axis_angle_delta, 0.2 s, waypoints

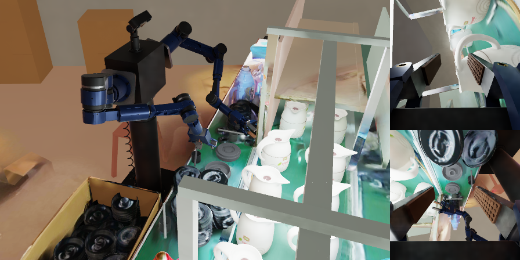R 414 -225 318, 0 57 -82, -100 -1 0, 67. L 580 119 205, 82 -56 -9, 4 21 -98, 47. Base. Camera 820 -1442 1283, -29 77 -56, 94 35 0

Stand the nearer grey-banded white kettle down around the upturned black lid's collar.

right position: 0.0 0.0 -0.1; rotation: 0.57 0.82 -0.09 0.4; gripper: 7.0
left position: 0.5 -0.2 -0.2; rotation: -0.08 -0.43 0.90 4.0; gripper: 4.6
base: 0.0 0.0 0.0
